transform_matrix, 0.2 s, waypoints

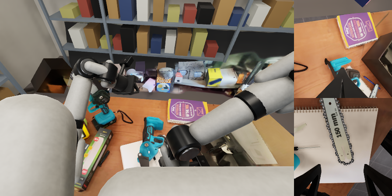R 210 -23 118, 0 0 -100, -97 -25 0, 61. L 509 100 258, 38 -56 -73, -43 -81 40, 0. Base. Camera 62 62 672, 70 0 -72, 0 -100 0
right matrix: 0.254 -0.967 -0.002 0.210 -0.967 -0.254 0.005 -0.023 -0.005 0.001 -1.000 0.118; gripper: 0.061
left matrix: 0.820 -0.426 0.382 0.509 -0.159 -0.811 -0.562 0.100 0.549 0.401 -0.733 0.258; gripper: 0.000
base: 0.000 0.000 0.000

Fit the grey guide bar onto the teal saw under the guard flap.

right matrix: 0.338 -0.941 -0.001 0.207 -0.941 -0.338 0.003 -0.024 -0.003 0.000 -1.000 0.095; gripper: 0.063
